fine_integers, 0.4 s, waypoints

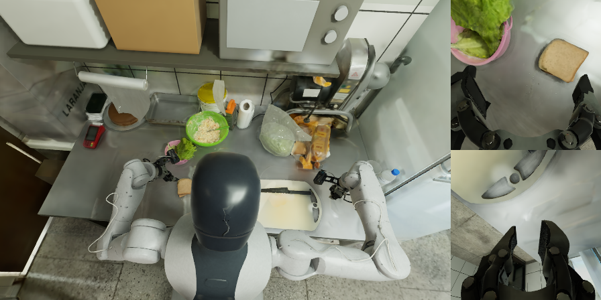R 309 -540 151, -1 0 -100, 82 -57 -1, 30. L 376 283 165, 48 -34 -81, -77 -61 -20, 113. Camera -81 -15 1167, 51 3 -86, 7 -100 1
30906,-54021,15129,-27827,-14535,132,3000,37649,28341,16503,25783,-13387,9399,11303

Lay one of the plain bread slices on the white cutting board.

30900,-54030,15138,-27825,-14531,151,3038,35188,24169,9073,24537,-19210,2001,11236
